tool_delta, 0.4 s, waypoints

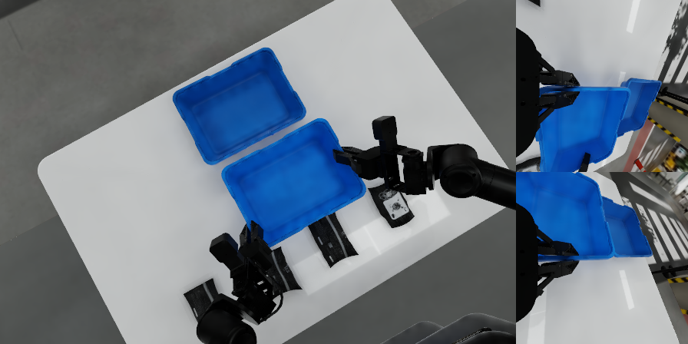R 215 1071 215, -53 77 35, 82 37 44, 11. L -17 1060 17, -1 78 63, 82 -35 45, 12. Camera 1167, 0 99 15, 100 0 0

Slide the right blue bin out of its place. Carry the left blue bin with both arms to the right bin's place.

R530658455500500500489 L463655552499500500488
